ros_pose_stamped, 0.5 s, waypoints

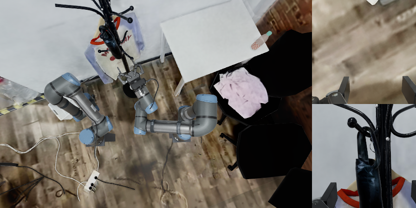R 390 22 1253, 84 48 26, 49 -87 0, 88. L 355 475 413, 4 12 -99, 98 -20 2, 66. Camera -42 -119 2160, 20 -3 -98, -5 -100 2
right_pose: {position: {x: 0.3900, y: 0.0217, z: 1.2533}, orientation: {x: -0.588, y: -0.155, z: -0.768, w: 0.201}}
right_gripper: {position: 0.0876}
left_pose: {position: {x: 0.3549, y: 0.4749, z: 0.4131}, orientation: {x: -0.771, y: -0.633, z: -0.054, w: 0.030}}
left_gripper: {position: 0.0658}

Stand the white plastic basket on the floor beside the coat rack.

left_pose: {position: {x: 0.3324, y: 0.6415, z: 0.3788}, orientation: {x: -0.549, y: -0.823, z: -0.088, w: 0.119}}
left_gripper: {position: 0.0657}
